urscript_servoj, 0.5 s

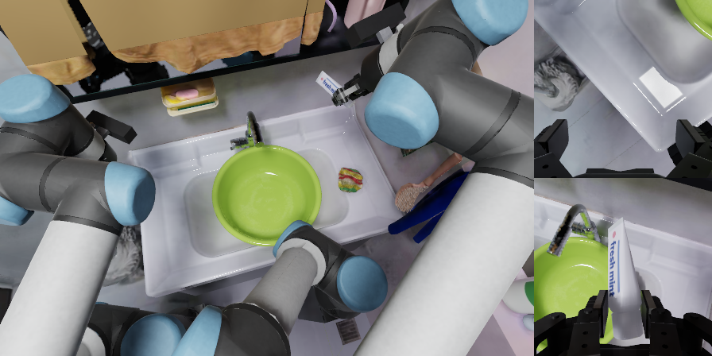R joints -230 -128 107 -79 -65 -66, 337 -265 572, 44 14 -89, 31 -95 0, 26. L joints -204 -117 116 -89 -89 17, 331 238 429, 0 2 -100, -65 -76 -1, 85. Camera -4 -8 1011, 42 -11 -90, -26 -97 0
servoj([-4.0201, -2.2381, 1.8612, -1.3842, -1.1355, -1.1517]) # right
rq_move(176) # right
servoj([-3.5581, -2.0335, 2.0244, -1.5541, -1.5519, 0.2943]) # left
rq_move(0) # left

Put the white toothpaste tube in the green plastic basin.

servoj([-4.0222, -2.3694, 1.9820, -1.3999, -1.1287, -1.0937]) # right
rq_move(255) # right
